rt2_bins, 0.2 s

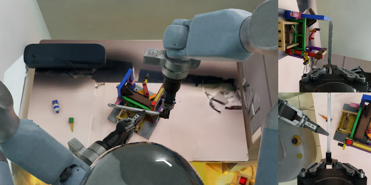R 406 -121 197, -29 11 -95, 90 -29 -31, 14. L 419 -51 196, 67 -70 -27, 28 -9 95, 8. Camera 5 8 1215, 43 -5 -90, -11 -99 0

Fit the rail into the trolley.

0 128 128 128 128 128 128 255 128 128 128 128 128 128 203
